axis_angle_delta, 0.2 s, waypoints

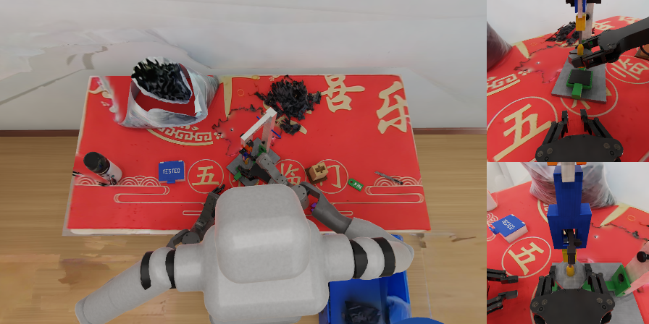R 365 17 91, 65 65 -39, 71 -70 1, 50. L 280 97 44, 81 -49 -33, -52 -86 0, 22. Camera 0 44 1200, 32 -1 -95, -5 -100 0

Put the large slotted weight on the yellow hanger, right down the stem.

right position: 0.0 0.0 0.0; rotation: -0.04 0.42 -0.90 0.1; gripper: 6.9
left position: 0.1 -0.1 0.1; rotation: -0.80 -0.39 -0.46 0.2; gripper: 2.3
